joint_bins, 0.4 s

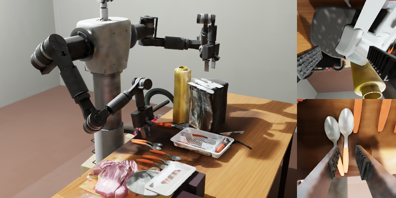R joints -53 86 25 -104 28 110 73, 332 -83 74, 18 1 -98, 0 -100 -1, 28. L joints 6 54 129 103 82 137 -67, 459 398 352, -1 -2 -100, -1 -100 2, 80. Camera 1299 -1473 894, -53 78 -34, 83 56 0

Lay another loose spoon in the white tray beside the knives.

121 126 124 136 123 115 127 87 128 128 128 128 128 128 128 255
